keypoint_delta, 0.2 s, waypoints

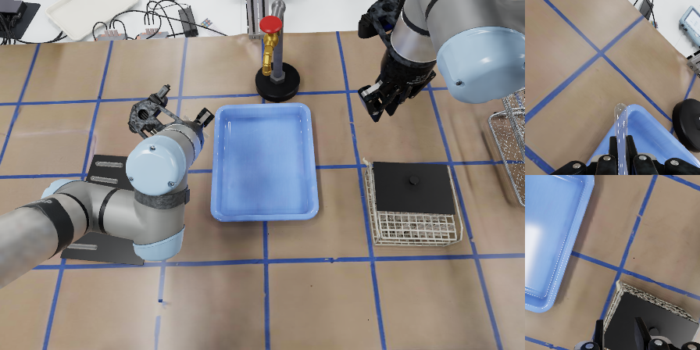R 209 536 368, 0 100 0, 92 0 39, 30. L -170 644 405, -2 74 67, 70 -46 54, 10. Camera 806, -3 91 41, 100 3 0

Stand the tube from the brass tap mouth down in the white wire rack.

R462474553491500517508500484 L582522512496447538504435560
